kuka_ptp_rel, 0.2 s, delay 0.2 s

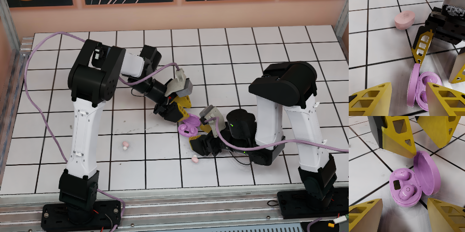R joints 48 116 18 75 -1 0, 251 -20 22, 60 70 -40, 76 -65 0, 54. L joints -26 118 73 -28 53 69, 310 12 63, -20 -79 -58, -97 23 2, 35. Camera -672 116 1124, 67 -5 -74, -7 -100 0

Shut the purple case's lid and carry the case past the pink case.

R: PTP_REL {A1 0.15, A2 0.47, A3 -0.19, A4 0.84, A5 0.35, A6 0.15}
L: PTP_REL {A1 0.00, A2 -0.05, A3 0.01, A4 0.02, A5 0.00, A6 0.00}
L: GRIP(36.0)
